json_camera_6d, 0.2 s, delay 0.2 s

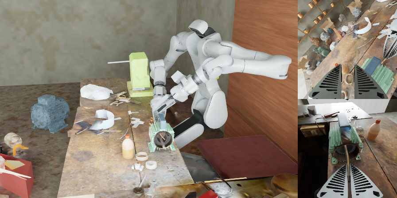R 57 146 1836, -3 89 -45, -100 -1 4, 4. L 44 50 1637, -74 58 35, 55 22 80, 38. Camera 844, 0 -94 -34
{"right": {"position": [0.057, 0.146, 1.836], "rotation": [-0.032, -0.456, -0.890, -0.999, -0.012, 0.042], "gripper": 0.004}, "left": {"position": [0.044, 0.050, 1.637], "rotation": [-0.392, -0.783, 0.484, 0.553, 0.220, 0.804], "gripper": 0.038}}

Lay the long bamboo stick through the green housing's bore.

{"right": {"position": [0.065, 0.164, 1.797], "rotation": [-0.031, -0.461, -0.887, -0.999, -0.012, 0.041], "gripper": 0.002}, "left": {"position": [0.044, 0.050, 1.637], "rotation": [-0.392, -0.783, 0.483, 0.552, 0.220, 0.804], "gripper": 0.038}}
